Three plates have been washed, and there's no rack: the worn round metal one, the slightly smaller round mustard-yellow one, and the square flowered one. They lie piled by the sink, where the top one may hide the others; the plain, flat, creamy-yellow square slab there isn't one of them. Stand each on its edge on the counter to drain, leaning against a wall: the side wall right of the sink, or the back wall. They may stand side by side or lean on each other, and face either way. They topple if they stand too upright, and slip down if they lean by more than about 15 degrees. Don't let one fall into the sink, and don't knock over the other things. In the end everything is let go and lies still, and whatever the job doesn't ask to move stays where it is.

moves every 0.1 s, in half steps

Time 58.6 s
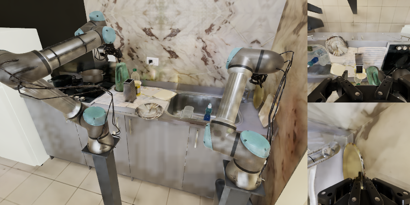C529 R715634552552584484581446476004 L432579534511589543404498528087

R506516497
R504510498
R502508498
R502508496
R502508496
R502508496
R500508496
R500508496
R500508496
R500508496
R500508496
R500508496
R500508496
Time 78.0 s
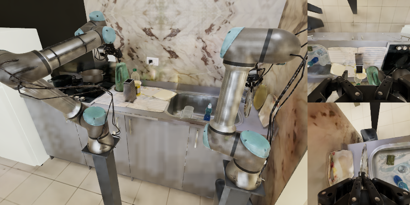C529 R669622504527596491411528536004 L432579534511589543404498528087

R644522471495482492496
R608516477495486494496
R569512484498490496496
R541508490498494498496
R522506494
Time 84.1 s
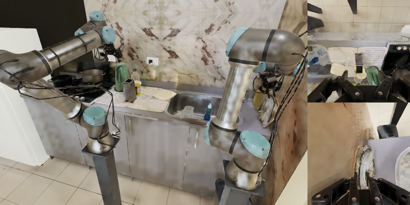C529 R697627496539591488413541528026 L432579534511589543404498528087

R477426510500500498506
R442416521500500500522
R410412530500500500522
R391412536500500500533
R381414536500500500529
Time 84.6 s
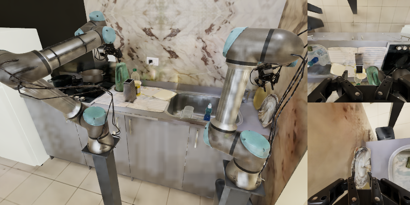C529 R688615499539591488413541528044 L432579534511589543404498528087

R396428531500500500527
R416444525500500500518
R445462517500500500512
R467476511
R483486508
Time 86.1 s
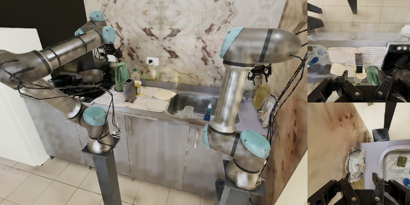C529 R676607503539591488413541528066 L432579534511589543404498528087

hold
hold
hold
hold
hold
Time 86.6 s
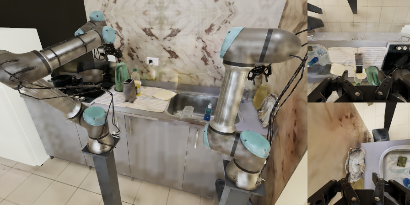C529 R676607503539591488413541528066 L432579534511589543404498528087

done
